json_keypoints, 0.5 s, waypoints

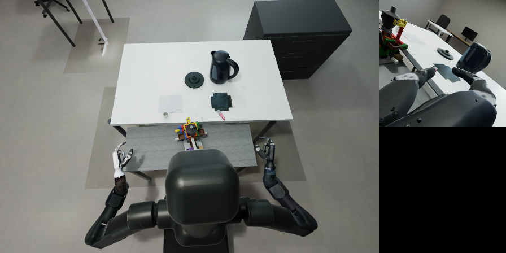R 353 -355 157, 75 66 -2, 57 -64 51, 25, tips 0 101 166, -3 148 181, -10 98 117, -31 99 119, -48 100 120. L 331 375 161, 71 -70 1, 64 65 41, 45, tips -7 107 159, -6 174 167, 8 110 110, 33 113 109, 41 114 111. Camera 40 24 1092, 40 1 -92, -2 -100 -2
{"right": {"points": [262.7, -434.2, 159.2, 340.1, -340.8, 145.5, 365.7, -369.5, 168.3], "thumb": [-0.4, 100.6, 166.0], "index": [-2.9, 147.9, 181.2], "middle": [-9.6, 97.7, 117.0], "ring": [-30.6, 98.9, 118.9], "little": [-47.8, 100.4, 120.4]}, "left": {"points": [245.7, 459.7, 159.4, 351.5, 396.2, 174.0, 310.3, 354.2, 147.5], "thumb": [-7.0, 107.2, 158.8], "index": [-6.3, 174.1, 167.5], "middle": [7.8, 109.5, 109.6], "ring": [32.7, 112.7, 109.3], "little": [41.3, 114.3, 110.9]}}

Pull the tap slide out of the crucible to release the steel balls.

{"done": true}
